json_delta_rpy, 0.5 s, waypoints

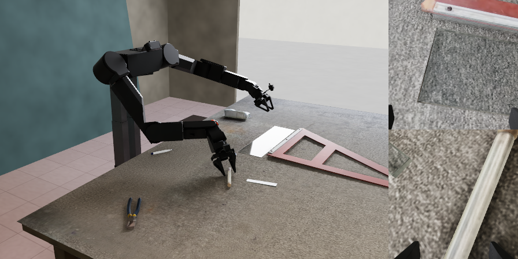R 583 -83 17, 60 -30 -75, -60 -79 -16, 48. L 473 598 119, 74 -1 -68, 11 -99 13, 86. Camera 1326 -1475 791, -52 78 -34, 83 56 0

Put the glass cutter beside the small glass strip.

{"right": {"position": {"x": -0.7, "y": 0.9, "z": -1.7}, "rotation": {"roll": -0.2, "pitch": 0.1, "yaw": 0.0}, "grip": 0.00}, "left": {"position": {"x": 0.1, "y": 0.0, "z": 0.1}, "grip": 0.85}}
